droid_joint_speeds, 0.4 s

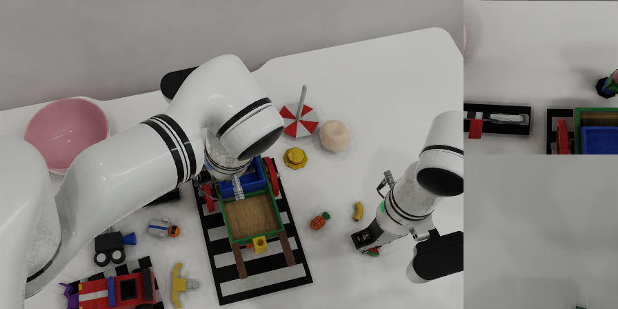R joints 37 92 -140 -78 56 69 -132, 284 -220 17, 1 0 -100, -5 100 0, 18. L joints -86 -108 145 52 -67 -68 -71, 417 7 134, 26 1 -96, 1 -100 0, 11. Camera 111 68 804, 45 -11 -89, -25 -97 0

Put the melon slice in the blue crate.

[0.05, -0.13, 0.07, -0.23, 0.08, 0.16, 0.09, 1.00, 0.08, 0.11, 0.03, 0.17, 0.01, -0.01, -0.03, 0.81]
